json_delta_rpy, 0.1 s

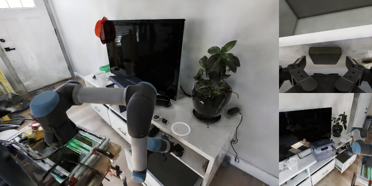R 417 -516 -179, 63 -37 -68, 51 86 1, 84. Camera -222 -631 678, 73 44 -52, 47 -88 -8

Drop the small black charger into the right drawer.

{"arm": {"position": {"x": 0.6, "y": -0.9, "z": 0.0}, "rotation": {"roll": -0.1, "pitch": -0.2, "yaw": -0.1}, "grip": 0.53}}
